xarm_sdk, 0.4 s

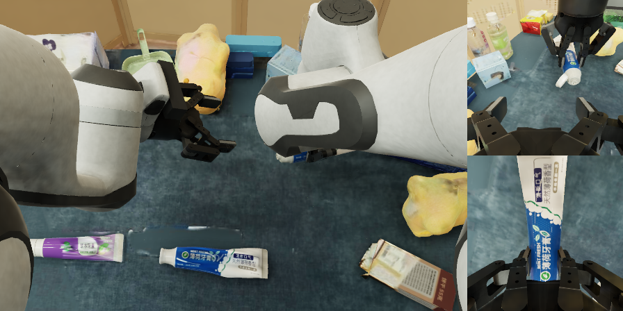R 529 -135 112, -1 0 -100, -95 -31 1, 30. L 544 21 158, 27 -78 -56, -95 -32 -2, 85. Camera 101 -7 841, 49 1 -87, 2 -100 0
right.set_servo_cartesian([528.8, -134.5, 111.7, 179.6, -0.1, -72.1])
right.set_gripper_position(297)
left.set_servo_cartesian([543.6, 21.4, 158.2, -178.0, -55.6, -73.2])
left.set_gripper_position(849)

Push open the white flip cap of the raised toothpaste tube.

right.set_servo_cartesian([528.9, -134.9, 111.7, 179.5, -0.1, -72.1])
right.set_gripper_position(0)
left.set_servo_cartesian([535.5, 23.8, 159.8, -179.7, -54.8, -72.4])
